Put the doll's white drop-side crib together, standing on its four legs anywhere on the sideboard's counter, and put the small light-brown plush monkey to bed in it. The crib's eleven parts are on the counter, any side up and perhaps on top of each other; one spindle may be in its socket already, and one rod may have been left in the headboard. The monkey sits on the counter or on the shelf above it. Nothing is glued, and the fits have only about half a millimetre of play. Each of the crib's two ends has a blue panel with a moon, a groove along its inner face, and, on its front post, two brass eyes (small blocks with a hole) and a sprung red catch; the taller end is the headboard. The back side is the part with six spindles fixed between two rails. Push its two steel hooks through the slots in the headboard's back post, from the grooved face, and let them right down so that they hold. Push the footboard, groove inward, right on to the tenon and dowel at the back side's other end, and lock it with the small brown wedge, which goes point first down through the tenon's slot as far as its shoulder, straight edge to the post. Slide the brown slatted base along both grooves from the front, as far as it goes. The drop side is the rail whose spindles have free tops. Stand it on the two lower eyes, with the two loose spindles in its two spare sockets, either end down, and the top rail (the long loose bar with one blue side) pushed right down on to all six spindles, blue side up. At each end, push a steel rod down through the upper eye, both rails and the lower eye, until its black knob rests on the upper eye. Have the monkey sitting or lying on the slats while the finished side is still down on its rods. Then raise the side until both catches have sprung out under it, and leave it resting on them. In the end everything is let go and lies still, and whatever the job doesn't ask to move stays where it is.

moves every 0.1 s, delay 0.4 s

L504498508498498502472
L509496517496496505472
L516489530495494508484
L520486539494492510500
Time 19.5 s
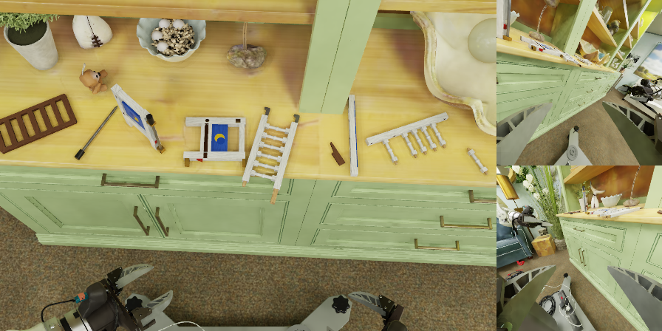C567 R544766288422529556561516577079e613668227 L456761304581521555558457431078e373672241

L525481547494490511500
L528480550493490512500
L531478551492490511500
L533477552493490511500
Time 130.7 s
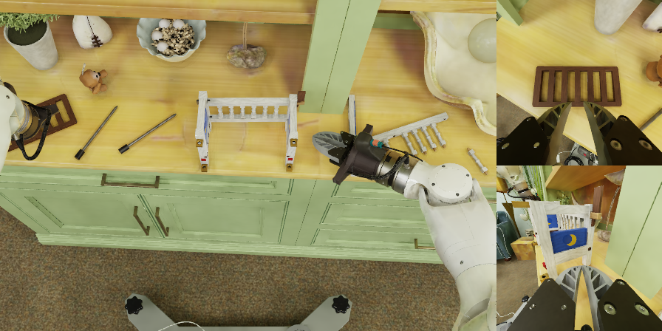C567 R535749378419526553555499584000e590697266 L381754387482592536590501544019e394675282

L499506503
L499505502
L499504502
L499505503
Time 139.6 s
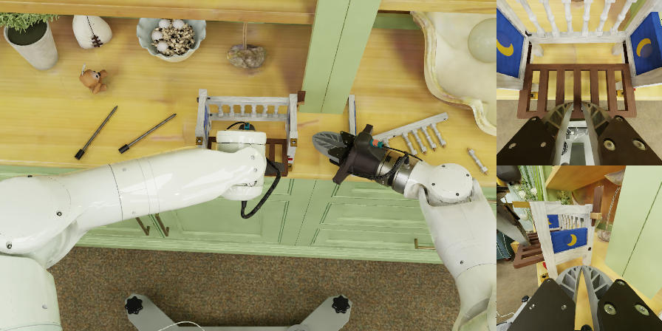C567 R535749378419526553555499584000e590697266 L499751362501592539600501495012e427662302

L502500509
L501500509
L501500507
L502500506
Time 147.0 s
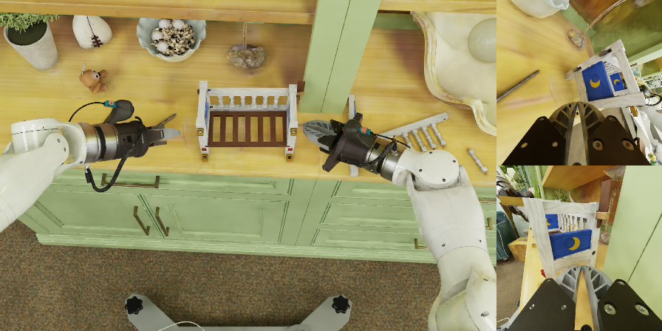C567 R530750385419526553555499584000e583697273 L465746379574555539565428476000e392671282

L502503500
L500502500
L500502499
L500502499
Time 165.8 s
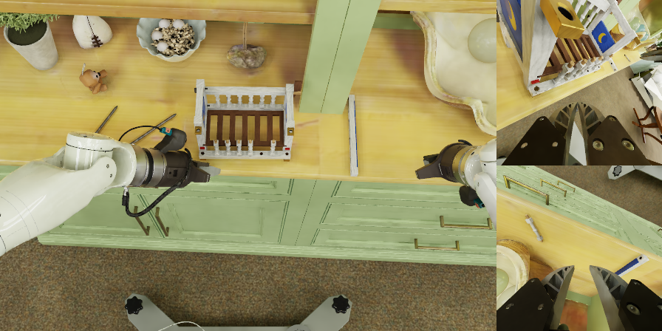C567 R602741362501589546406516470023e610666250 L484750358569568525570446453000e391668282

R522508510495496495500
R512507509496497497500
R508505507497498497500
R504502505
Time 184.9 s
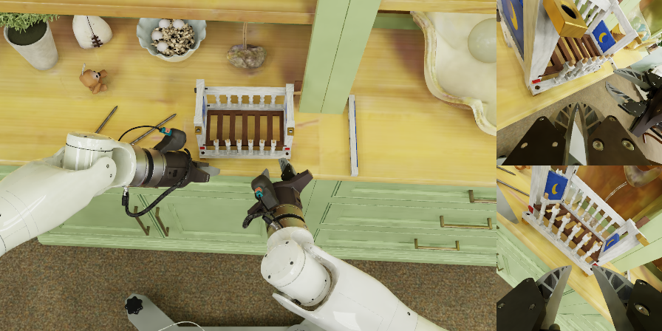C567 R515747361491552585570442542031e587705256 L484750358569568525570446453000e391668282

R525491507495484478500
R525493506494484479500
R527494508493484480500
R526494509493483480500
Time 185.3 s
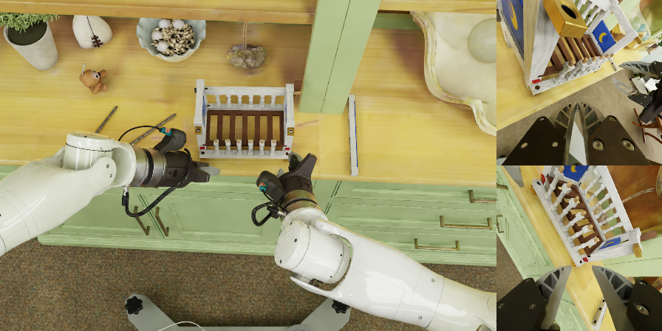C567 R521745362492563577540431560031e595686268 L484750358569568525570446453000e391668282

R529494510494483481500
R528495509494483482500
R527496510493482482500e495463504
R525496510493482483500e493467505
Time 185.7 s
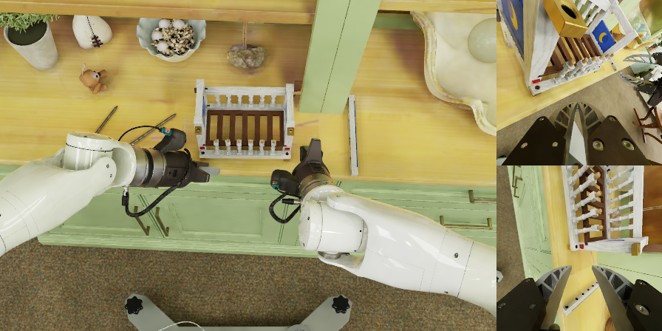C567 R530744363493573568502432573031e598664275 L484750358569568525570446453000e391668282

R526496511493481484500
R525498511492480484500
R525498512493480485500
R522498512493480486500
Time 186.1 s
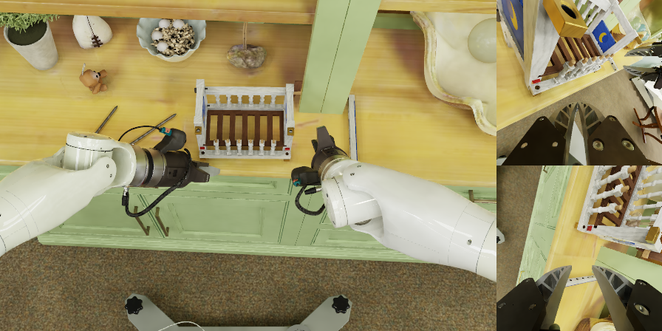C567 R539743366494582558466444576031e597649277 L484750358569568525570446453000e391668282

R521499510492480487500
R519499511492479488500
R518500511492479489500
R517501511492478490500
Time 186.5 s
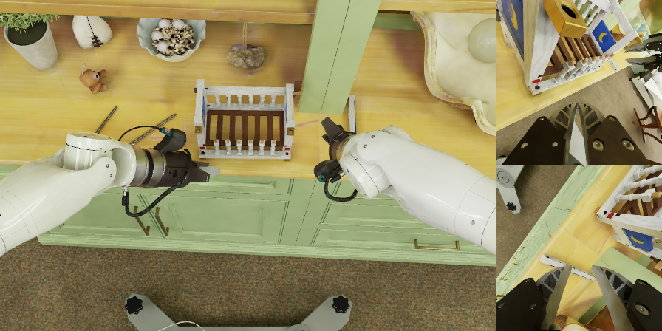C567 R548744369496589546434464565031e593642279 L484750358569568525570446453000e391668282

R514503511492478491500e485505514
R512505510492478491500e484508515
R506506508493481493500
R504504508494484495500
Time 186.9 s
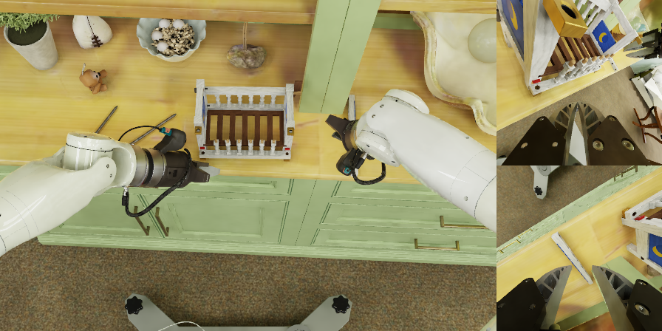C567 R554744373498594533411483542031e587640284 L484750358569568525570446453000e391668282

R502504505495488497500
R503503505497492497500
R501503503498494498500
R500502502498495499500
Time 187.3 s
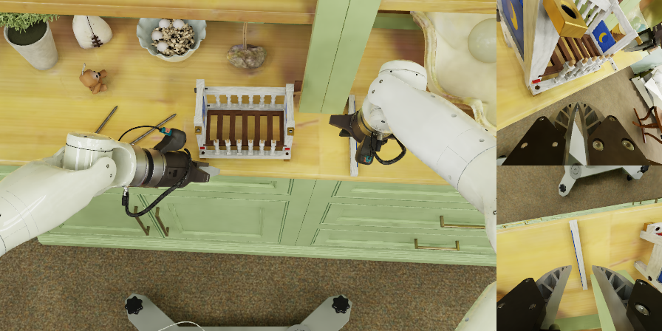C567 R558746376500598522401496515031e581642289 L484750358569568525570446453000e391668282

hold
hold
hold
hold
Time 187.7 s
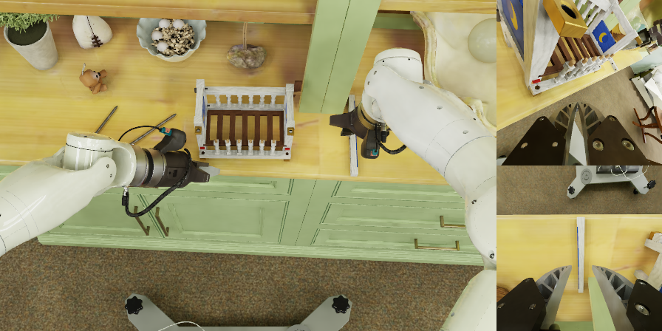C567 R559747377501598518400500505031e578643292 L484750358569568525570446453000e391668282

R499512501
R500521502
R501517500
R501512501
R501512503
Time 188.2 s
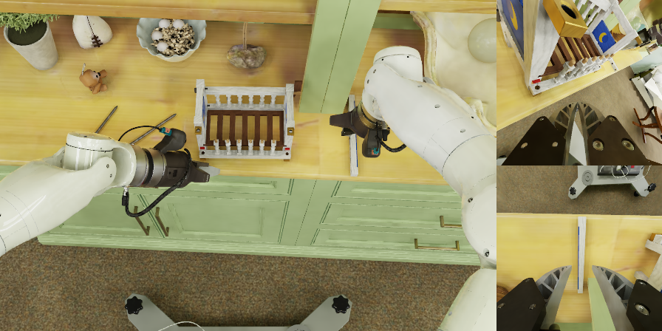C567 R558748378501598518400500505031e577644293 L484750358569568525570446453000e391668282

R501514502
R501511501
R501506501
R500505501e494498503
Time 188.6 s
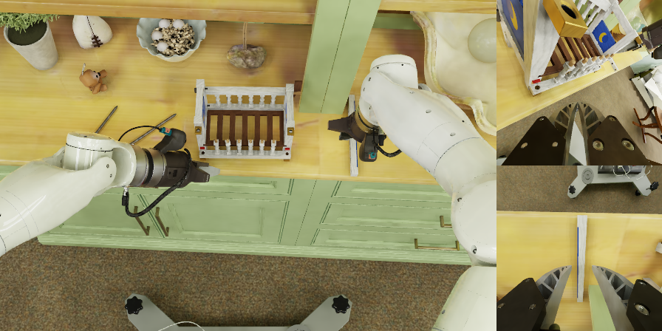C567 R558755378501598518400500505031e575648294 L484750358569568525570446453000e391668282

R500505502e493498503
R502504502
R502503503
R501505501
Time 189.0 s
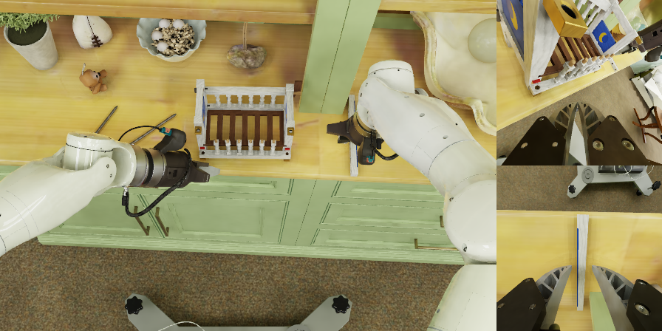C567 R558758378500598518400499505031e574650295 L484750358569568525570446453000e391668282

R501506501
R502504501
R502502500500501499469
R501500500500501499469
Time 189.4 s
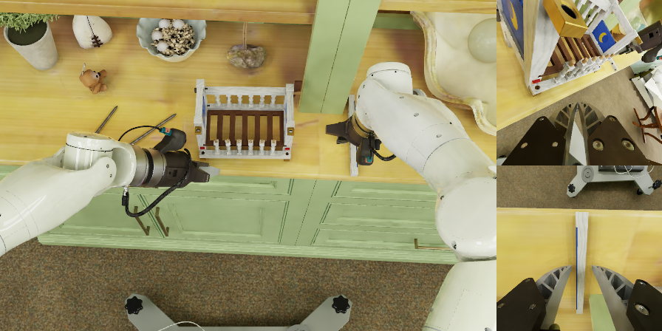C567 R558760379501598518400500505031e572650296 L484750358569568525570446453000e391668282

R500500500500500500482
R499500500500499500487
R500500500500500500487
R501500500500500500487
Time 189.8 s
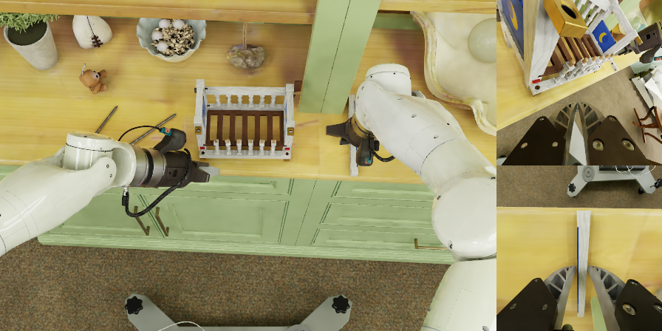C567 R559761379502598518400501506014e572651296 L484750358569568525570446453000e391668282

hold
hold
hold
hold
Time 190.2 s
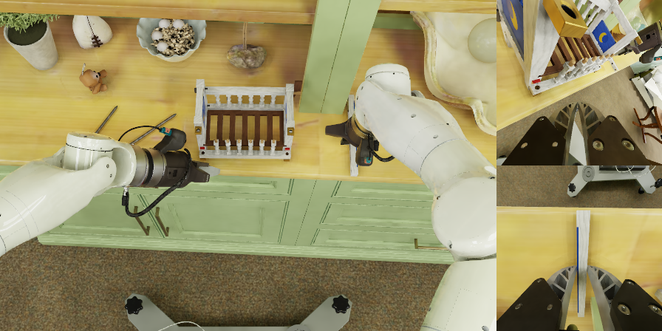C567 R559761379501598518400500506014e572651296 L484750358569568525570446453000e391668282

R500488500
R500475500
R499479502
R499491502
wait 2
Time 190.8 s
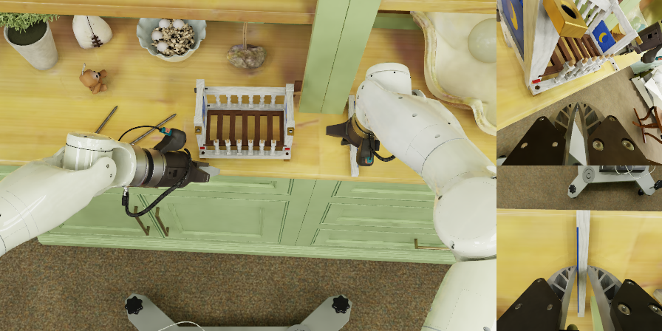C567 R559757378502598517400501505014e572650296 L484750358569568525570446453000e391668282

hold
Re509511497
Re517524493
R497502500e518532492
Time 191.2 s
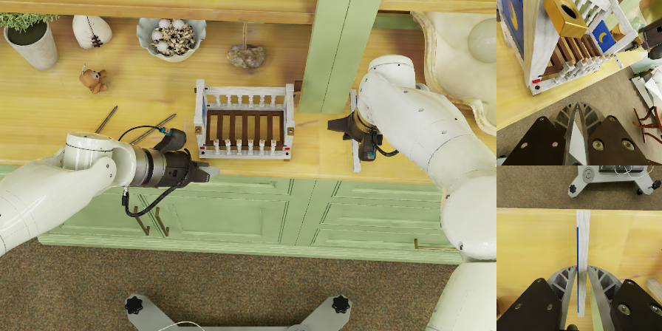C567 R559755379501598518400500505014e574649295 L484750358569568525570446453000e391668282

R498501500e515535492
R507502499e513538490
R514504497e511534491
R516504497499501497490
R516504497499501497490
